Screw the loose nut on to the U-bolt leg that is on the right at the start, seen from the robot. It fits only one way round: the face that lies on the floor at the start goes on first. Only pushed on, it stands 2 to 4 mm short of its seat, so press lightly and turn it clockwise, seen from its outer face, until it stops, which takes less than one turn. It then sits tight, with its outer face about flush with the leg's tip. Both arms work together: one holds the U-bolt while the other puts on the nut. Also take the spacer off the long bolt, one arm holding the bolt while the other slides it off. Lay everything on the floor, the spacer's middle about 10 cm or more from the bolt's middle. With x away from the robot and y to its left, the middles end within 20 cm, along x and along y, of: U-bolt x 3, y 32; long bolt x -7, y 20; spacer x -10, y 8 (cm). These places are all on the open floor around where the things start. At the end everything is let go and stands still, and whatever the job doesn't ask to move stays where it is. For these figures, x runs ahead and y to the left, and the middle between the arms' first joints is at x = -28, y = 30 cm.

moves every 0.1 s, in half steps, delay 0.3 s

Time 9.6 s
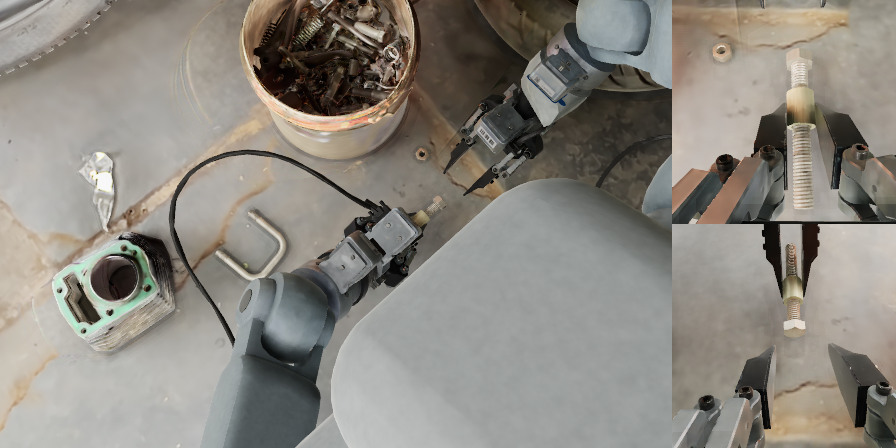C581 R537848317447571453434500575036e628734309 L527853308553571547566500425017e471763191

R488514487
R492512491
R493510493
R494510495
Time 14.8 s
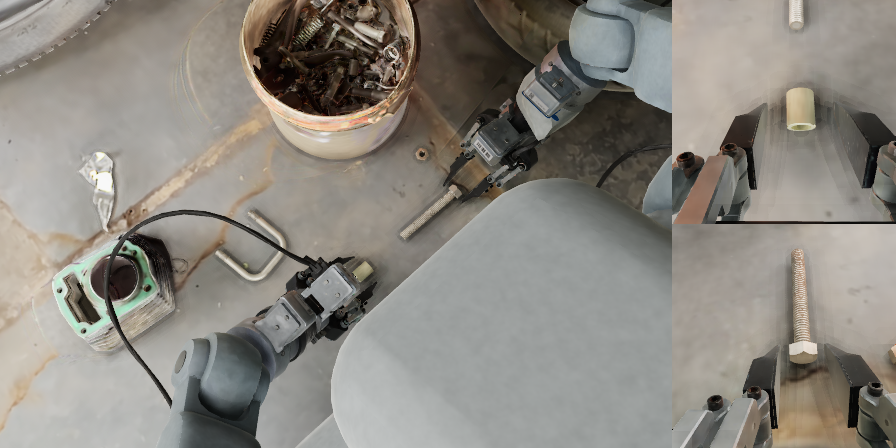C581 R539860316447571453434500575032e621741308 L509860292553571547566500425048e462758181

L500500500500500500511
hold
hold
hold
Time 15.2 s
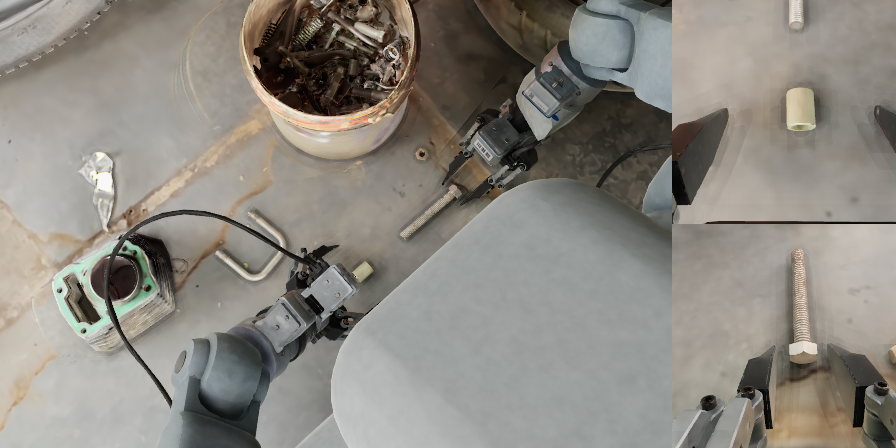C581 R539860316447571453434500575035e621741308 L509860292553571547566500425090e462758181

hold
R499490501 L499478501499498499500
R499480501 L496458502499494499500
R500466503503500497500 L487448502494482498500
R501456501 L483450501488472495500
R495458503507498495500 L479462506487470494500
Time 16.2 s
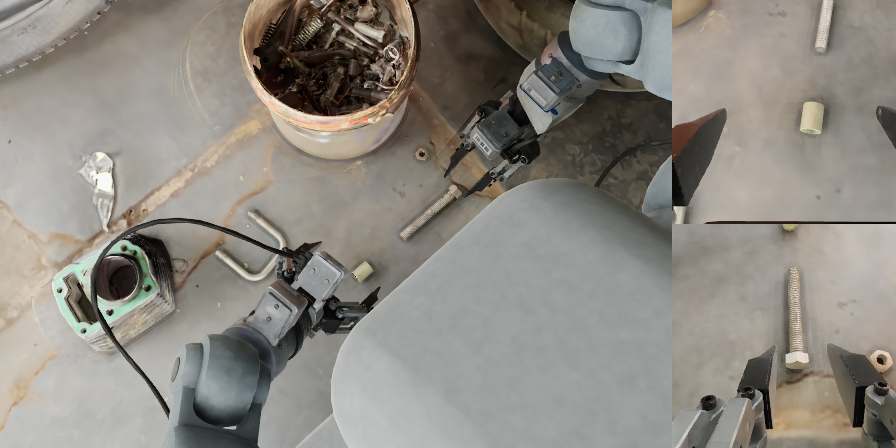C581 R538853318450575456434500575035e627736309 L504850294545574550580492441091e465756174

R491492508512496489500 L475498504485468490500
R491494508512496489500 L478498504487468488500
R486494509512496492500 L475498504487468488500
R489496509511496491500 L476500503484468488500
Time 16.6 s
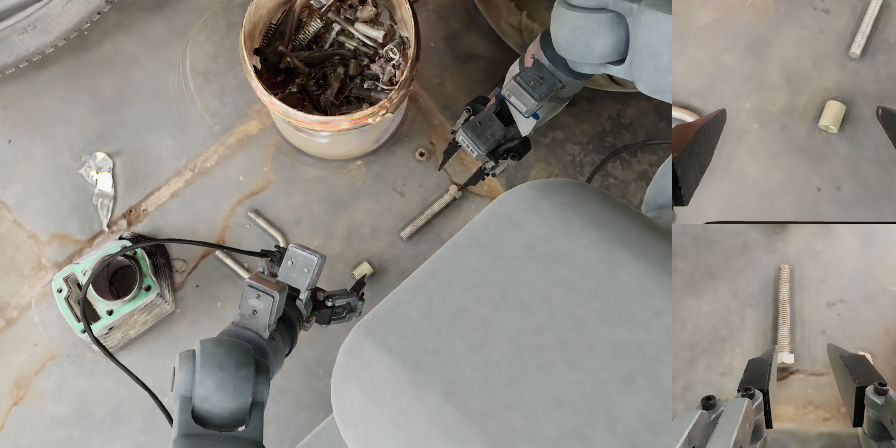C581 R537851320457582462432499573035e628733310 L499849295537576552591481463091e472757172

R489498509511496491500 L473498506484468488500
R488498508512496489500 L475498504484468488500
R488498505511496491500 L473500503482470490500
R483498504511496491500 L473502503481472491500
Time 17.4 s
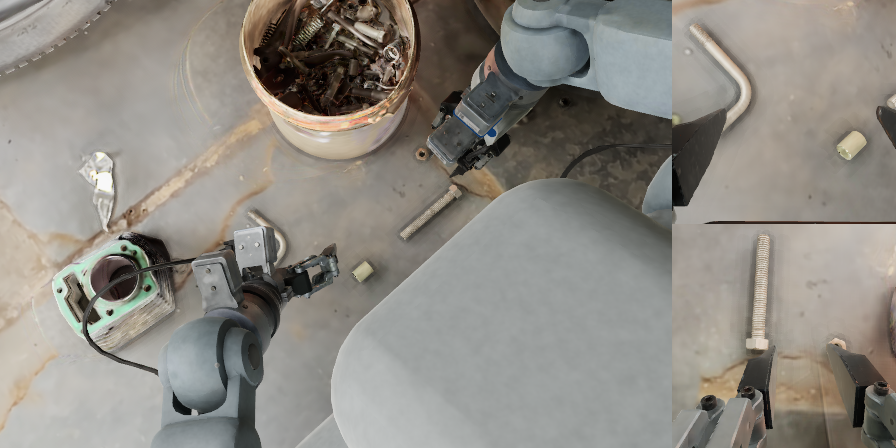C581 R534852324473593476428497570035e625735312 L489849298527583549592462514091e468757175

R488500505511496491500 L478506504476474500500e482506545
R488500505511496491500 L479504508476476503500
R486500507511496491500 L478508507475478504500
R486500507511498491500 L482508508475476504500e512516553
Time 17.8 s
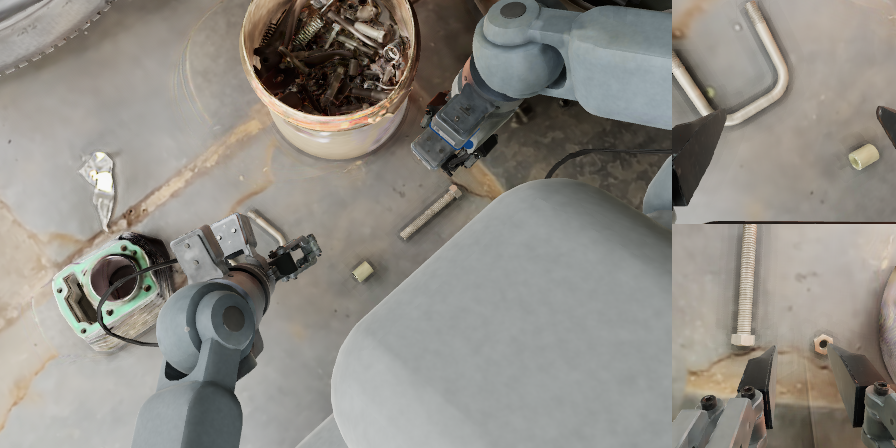C581 R532852326481597484427497568035e622737313 L483851297520591536585465539091e457757184

R488500505511498491500 L473508506475476507500e503512556
R492500501505498494500 L485504505486486504500
R493500502504498496500 L490506505488488505500
R496500507508498494500 L486510498483484507500e487500542
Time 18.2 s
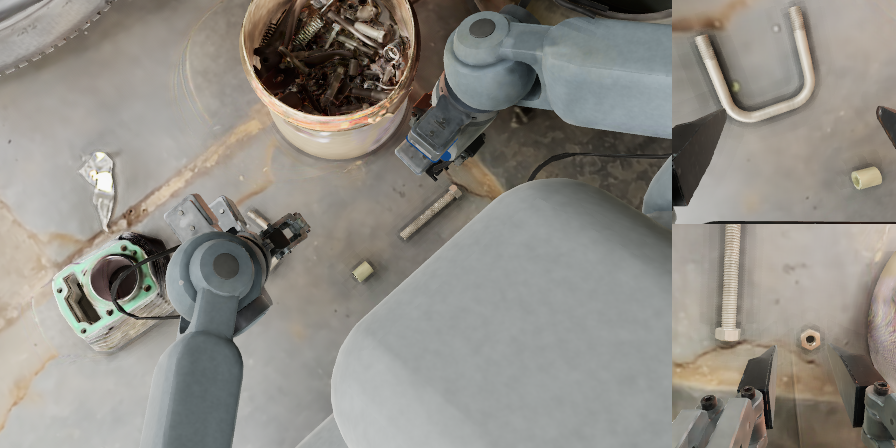C581 R530853328489599492425497566035e619740314 L479852298512597521577478560091e458760194

R495502503507498493500 L492504506485486505500e475494547
R492500501505498494500 L479506500484488510500
R492500506508498494500e484518488 L486508501485486508500
R495502506507498493500e484520485 L490510502483484507500e490496550
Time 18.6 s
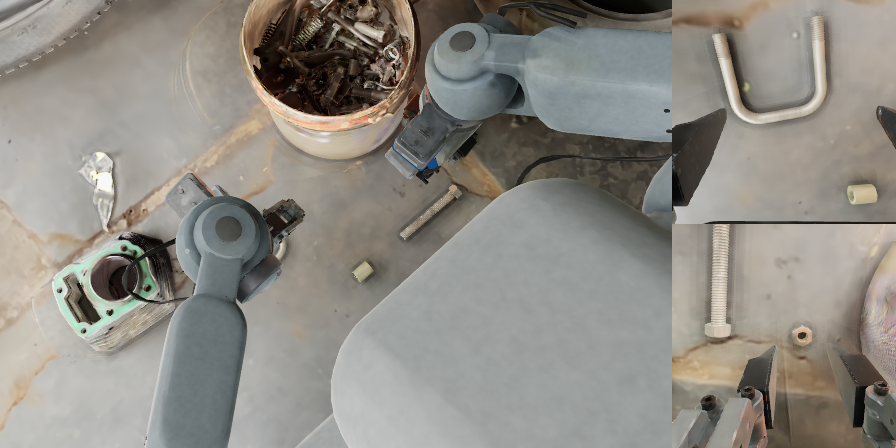C581 R529853329493600497424497565035e616742315 L477853299506599511571488570091e459761203

R496502496 L490506502489490504500e479492535
L489502504
hold
hold
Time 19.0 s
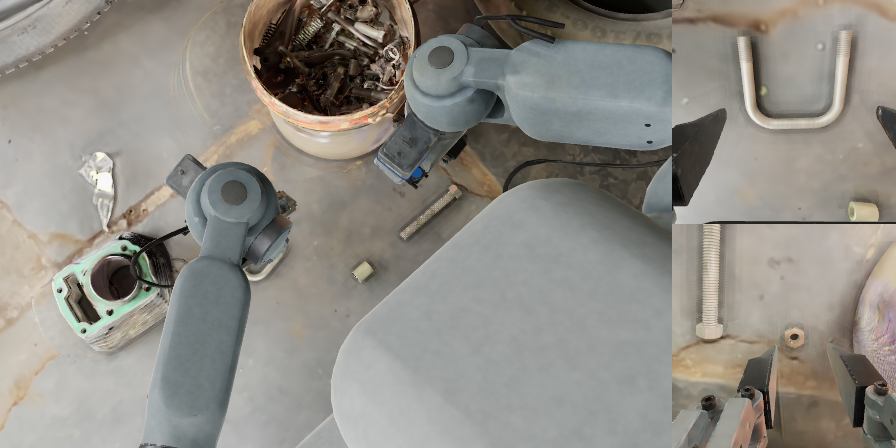C581 R528853330498600501423498564035e612745313 L474855299501600500564499577091e458761211

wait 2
R503506500 L501504499
R504512501 L501508499
R504514498499500499500 L501512499e472488507
R503510497 L500508500e464484511
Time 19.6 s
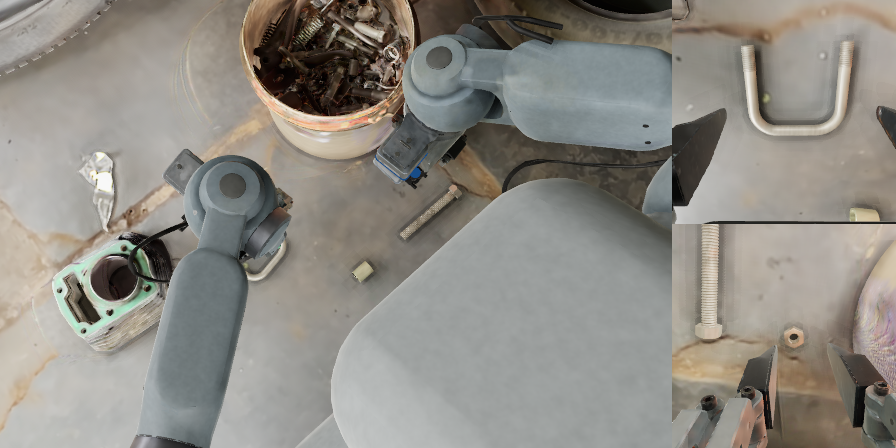C581 R528853330498600501423498564035e612745313 L474855299500600500564500577091e456760213

R501510499e493512486 L490506499
R503512500499498499500e493512483 L494508500
R505516497 L499512499
R504510498 L497508500e476488509
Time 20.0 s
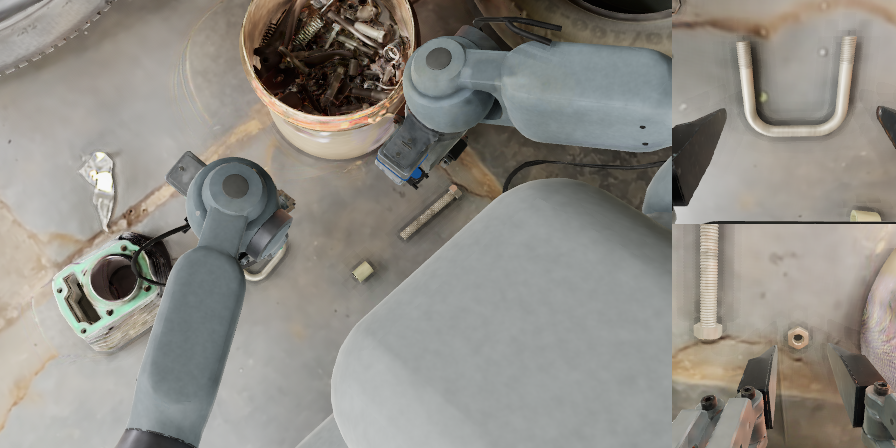C581 R529856330499600501423498564035e611746313 L474856299500600499564500577091e453758214

R503510500 L500510500e474486512
R500512500 L492512501
R501514499 L494514498
R500512497 L497514500
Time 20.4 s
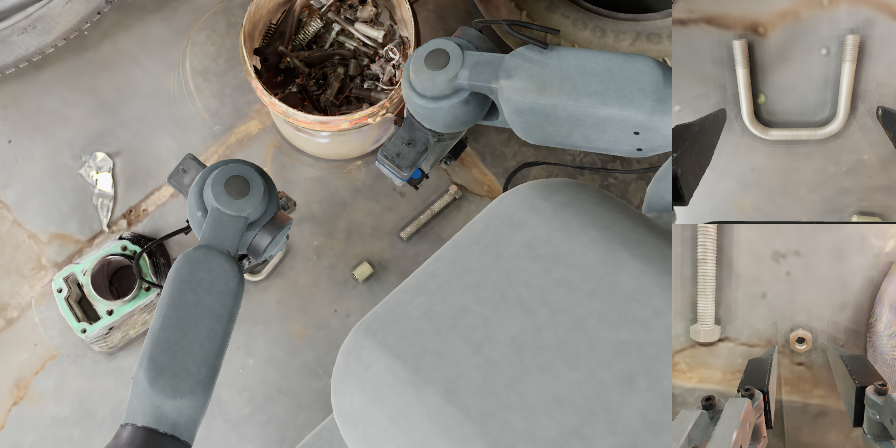C581 R529858330500600500423500563035e611748311 L475858299501600500563500577091e451758216

R499512499 L499512501
R499506499e493510486 L500508503e488492508
R499506501e493510486 Le484490510
R501508499 L494500500
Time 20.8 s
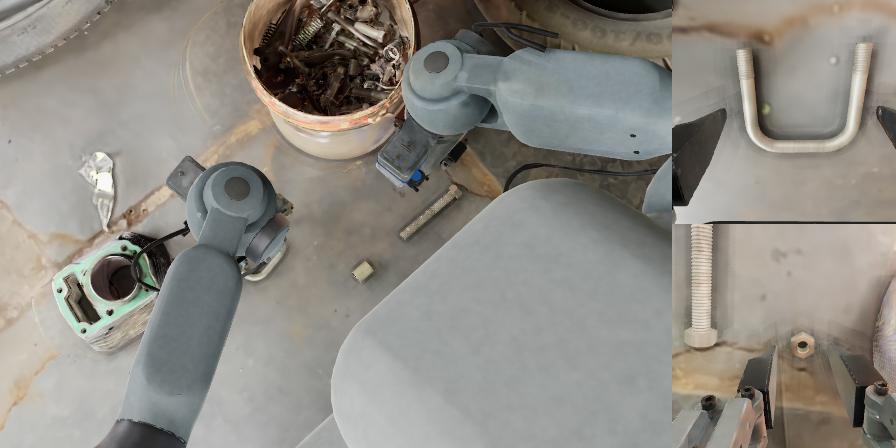C581 R529860330500600500423500563035e610748310 L474861299500600499563500577091e449757217

R503510500 L496500499
R500500500 L500500500
hold
R500498500
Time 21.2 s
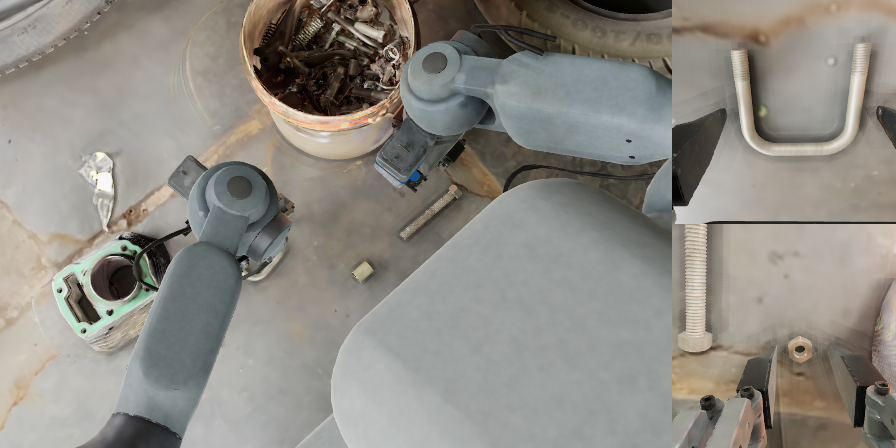C581 R529861330499600500422499563036e609750308 L474862299500600499564500577091e448756218

hold
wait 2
R500500500500500500464 L500500500500500500460
R500500500500500500464 L500500500500500500460
R500500500500500500476 L500500500500500500460
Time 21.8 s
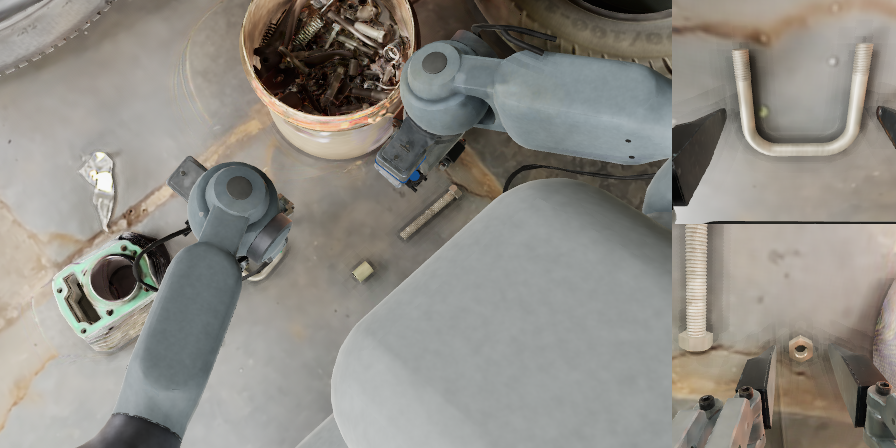C581 R529861330500600500423500563036e609750308 L474862299500600499564500577091e448756218

R500500500500500500487 L500500500500500500460
R500500500500500500487 L500500500500500500460
R500500500500500500487 L500500500500500500460
hold
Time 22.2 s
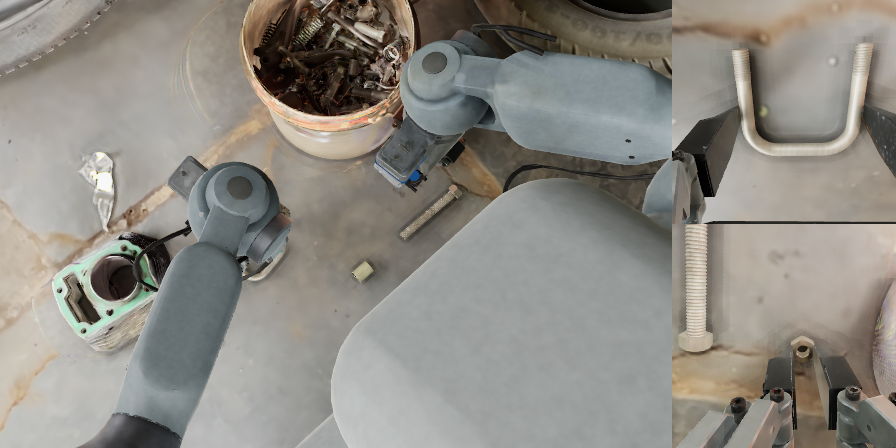C581 R529861330500600500423500563014e609750308 L474862299500600499564500577074e448756218

hold
R504486498500498503490 L503478500501504501490
R510474495 L503456500503508503490
R513456488500494506490 L510450504512518508490
R513444479501490508490 L513456506518528510490
R504452477501486514490 L524468500518532510490
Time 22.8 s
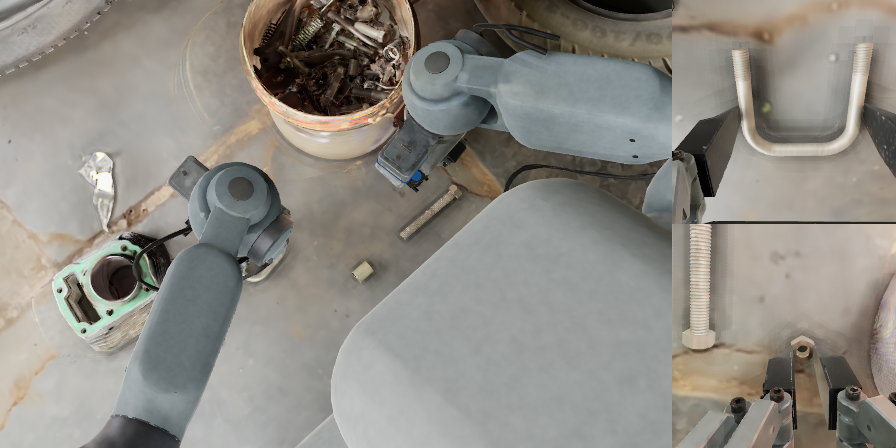C581 R529859330499600500422499563014e611748309 L474859298499600500565501576074e447755217

R493462475503484518490 L523476499516532512490
R491472474501482517490 L525482496516532512490
R490476472501482517490 L522484496516532512490
R489480477501484517490 L524486494515532510490
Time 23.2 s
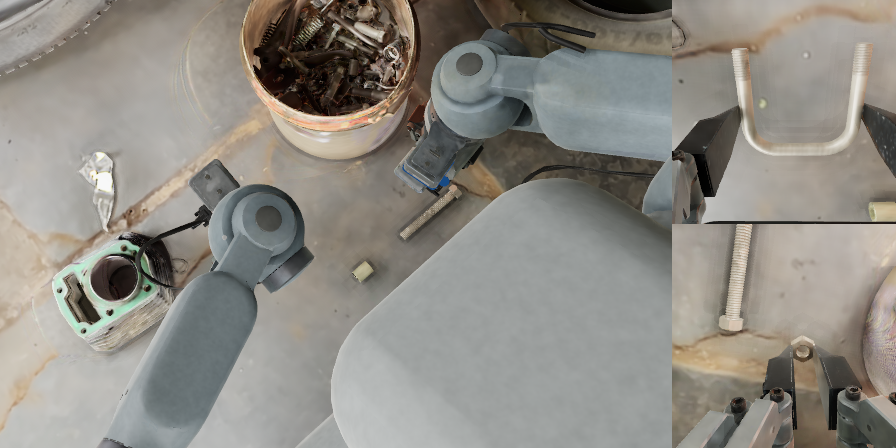C581 R531850327491600501418492556014e620742309 L475851300492599512578499563074e443753212

R488484474501484517490 L522486496516532512490
R486484477502482515490 L518486497516532512490
R489484477502482515490 L518488497516532512490
R487486475501482517490 L517486499516532512490
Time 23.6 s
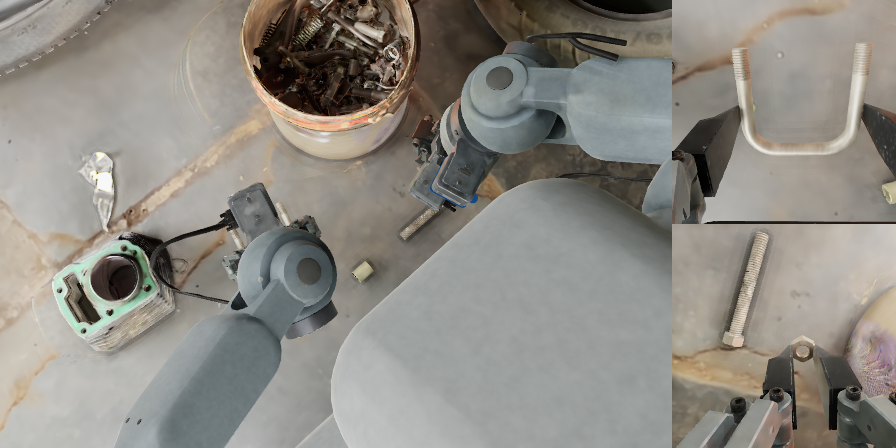C581 R528845322478598500413480545014e626736309 L479848300487595527590500543074e439751208

R490488475501482517490 L517488496515532513490
R489488477501484517490 L515488498515530513490
R488490474502484515490 L518490497516530512490
R488490474502482515490 L515490498516530512490
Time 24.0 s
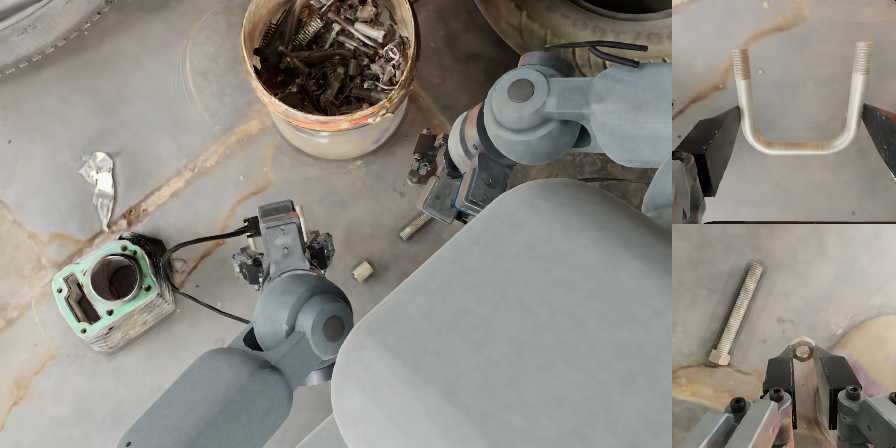C581 R524842318466594498411468533014e630731309 L482845300486590542598505521074e435748205

R488488474501482517490 L515492495515532513490
R489488477501482517490 L515490498518532513490
R490490475501482514490 L515492498516530512490
R491492476501484514490 L512492495515530513490
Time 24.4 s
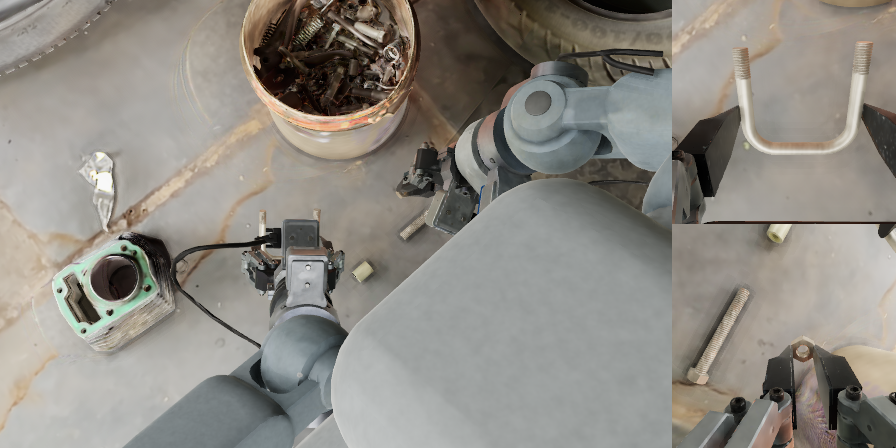C581 R520839313454589495413456521014e633727310 L486843301489582556599513499074e431745204

R490492478502484515490 L511492499516530515490
R493494478502482515490 L510494495515530513490
R491492476500482516490 L511494496515530513490e487486494
R491492476501484514490 L507494498516530515490e488488495
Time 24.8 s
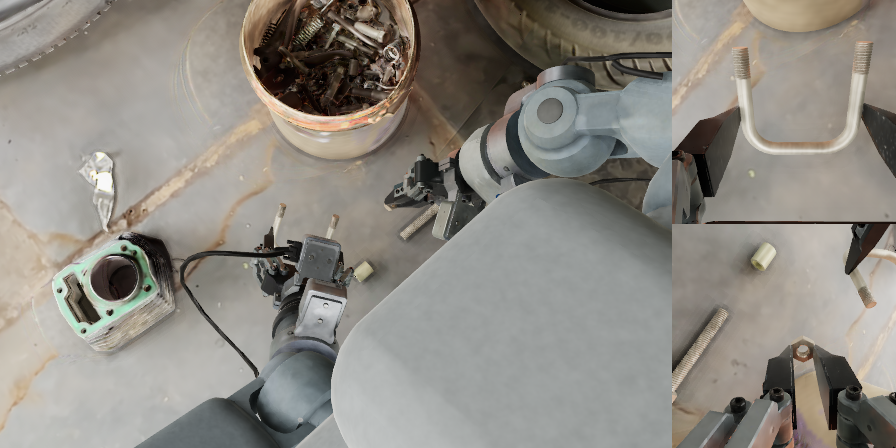C581 R517836309444583490417445510014e634725311 L490840301496573568595524479074e427741204

R489492479502484515490 L511496496515530513490
R487490481502484515490 L508496497513526512490
R494494489502488513490 L504496498512522511490
R495496490501490508490 L503498497510518509490
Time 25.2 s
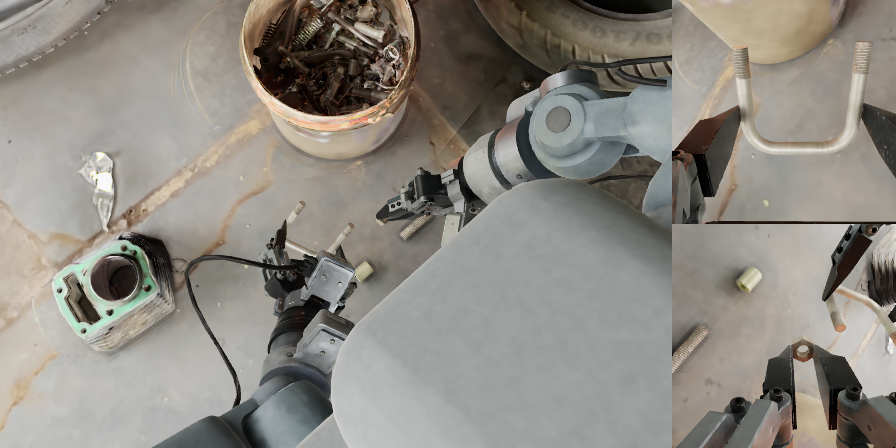C581 R514834304436575483424435498014e635723312 L493837301507564576585536462074e425738204

R500500494500494503490 L499500499505510507490
R496498496500494506490 L499500499503510505490
R495496490501492508490 L504496501507514507490
R495498490502492507490 L503496500509514508490
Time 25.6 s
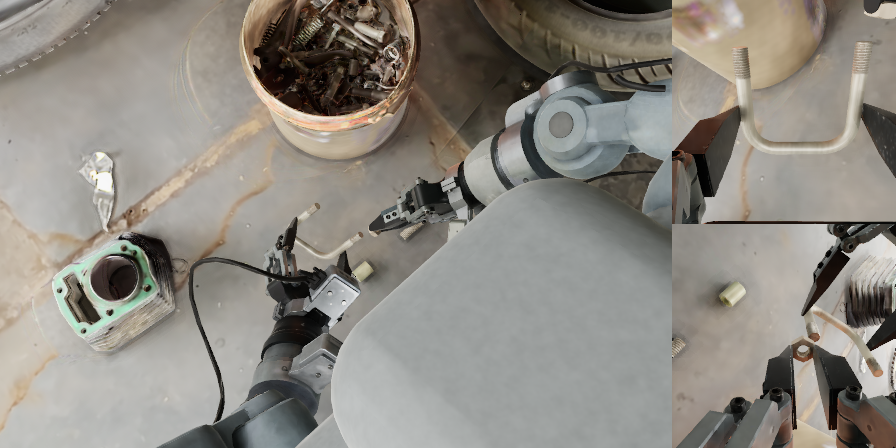C581 R512832301432570479430429491014e634723313 L495836301514558580576545453074e422736206

R494496489502492507490 L503498500507514507490
R495496493500496506490 L501498501504508504490
Le501500493
hold
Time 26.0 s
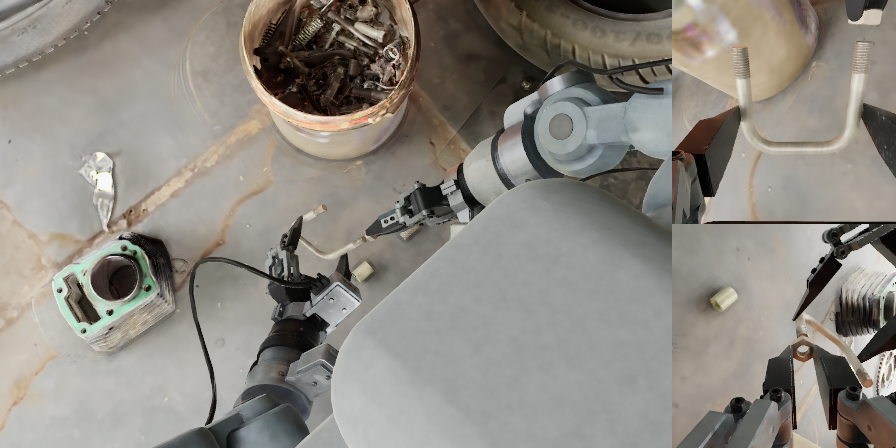C581 R510831299430567475434426487014e634724313 L497835301520555581569551449074e421735207

hold
hold
hold
hold
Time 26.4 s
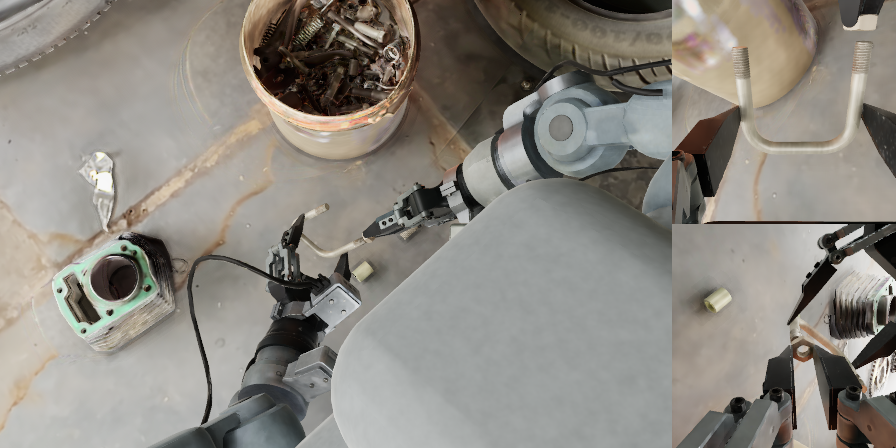C581 R510830298429566475436425486014e634724313 L497835301521554582567553448074e421734207

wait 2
R500504497
R501508496
R500506497
R497504500
R494504500
R493504502
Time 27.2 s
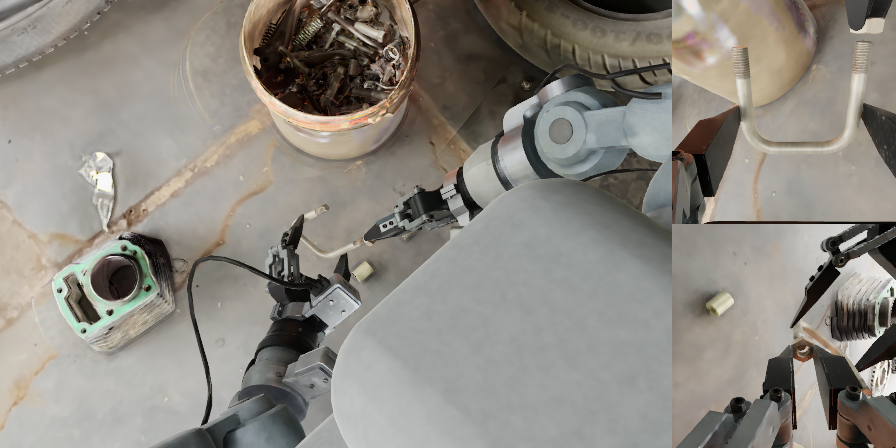C581 R510831298429566475436425486014e634724313 L497835301521554582567553448074e421734206

R493504502
R494504500
R494504500
R496502499
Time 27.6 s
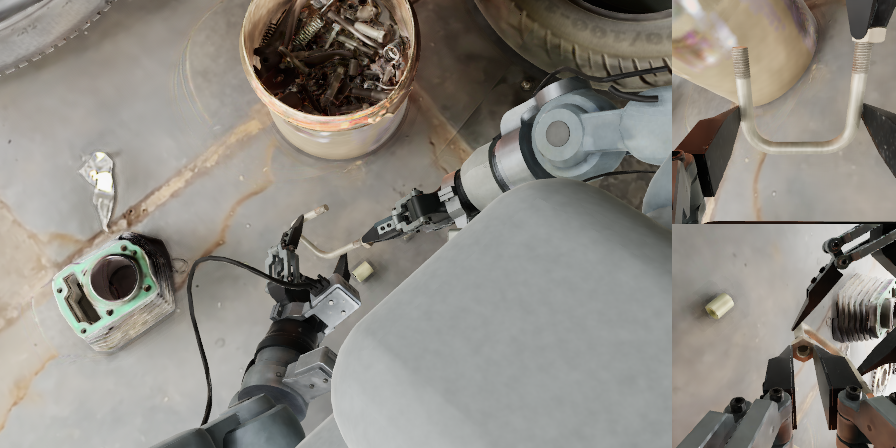C581 R509832297429566475436425486014e633725312 L496835301520554582567553448074e421734206

R496502499
R496502499
R496504499
R494504498
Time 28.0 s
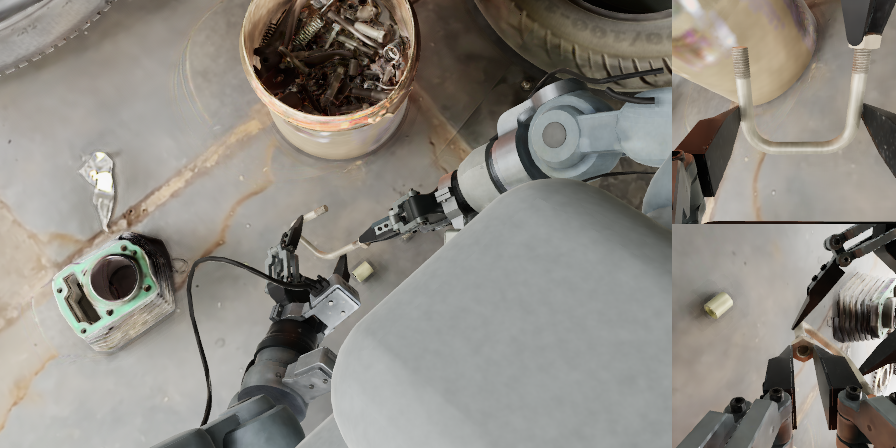C581 R509833297429566475436425486014e633727312 L496835301520554581567553448074e421734206

R500500500
R500500500 L504496501
L504496501
L504498501
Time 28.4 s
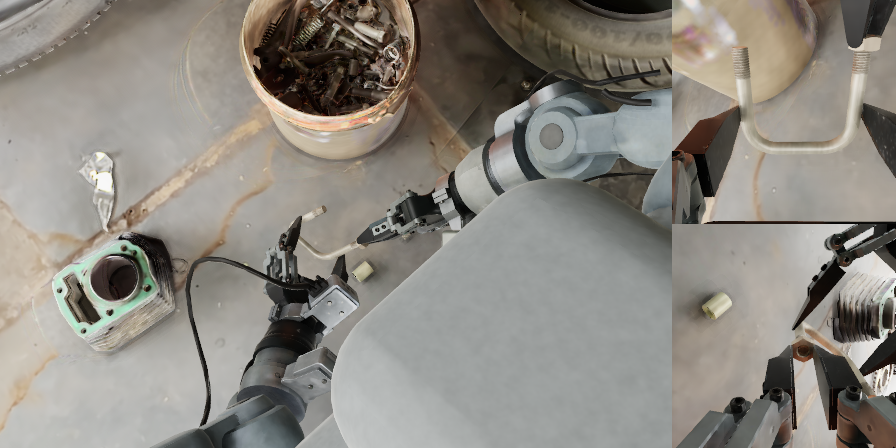C581 R508834297429566475436425486014e632727311 L496836301520555581567553448074e421734206

R500500500480518493490 L504498501
R500500500459538485490 L503498503
R500500500443554479490
R500500500433562476490
R500500500431564476490
R500500500431564476490
